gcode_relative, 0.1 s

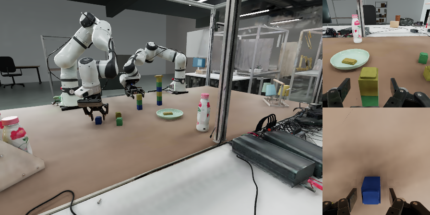R 445 -434 28, -18 10 -98, -43 -90 -1, 64. L 320 -110 96, 96 -1 -29, -1 -100 0, 77. Camera 1441 -610 386, -81 51 -29, 53 85 0

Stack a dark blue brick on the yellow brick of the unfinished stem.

T1 G91 G1 X0.5 Y0.1 Z-0.7 A0.0 B0.0 C0.0 S63.9
T2 G91 G1 X0.0 Y0.0 Z0.0 A0.0 B0.0 C0.0 S76.4
